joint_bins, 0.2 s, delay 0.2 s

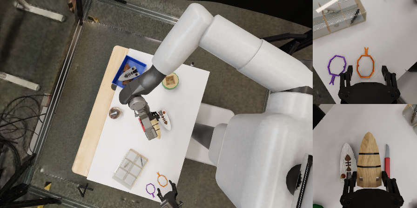R joints 91 17 -128 -78 42 -2 50, 345 -12 109, -30 33 -89, 78 63 -3, 58. L joints -13 98 92 -115 -47 -23 5, 190 310 68, 50 -44 -74, -66 -75 0, 70. Camera 325 -62 927, 2 -6 -100, -97 -25 -1

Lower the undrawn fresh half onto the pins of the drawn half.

130 124 125 125 121 132 124 61 128 128 128 128 128 128 128 247
